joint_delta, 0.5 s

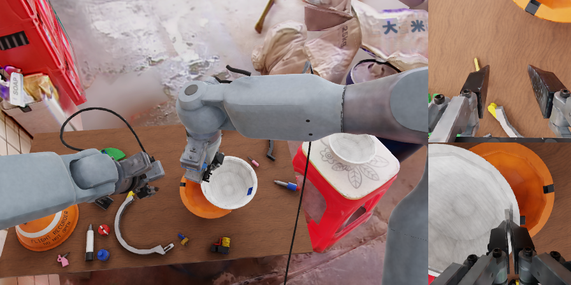R joints -123 -80 89 92 30 1 -68, 428 28 648, -1 -1 -100, 38 93 -1, 4. L joints 101 53 -42 -120 -86 17 7, 435 182 587, 30 -24 -92, -91 -36 -21, 39. Camera 103 31 1381, 50 -4 -87, -8 -100 0

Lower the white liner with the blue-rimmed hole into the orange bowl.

R447433524425450572495496 L503464549625556442651501
